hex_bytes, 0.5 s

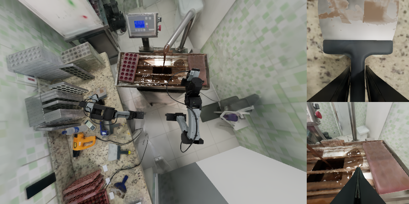R 236 612 275, 9 44 89, 99 0 -11, 0. L -585 909 110, -16 92 35, 90 -1 44, 34. Camera 957, -3 99 12, 100 3 0

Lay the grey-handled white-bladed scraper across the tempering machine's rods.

800800800800800800FFF81F8397B47F9801806FFF
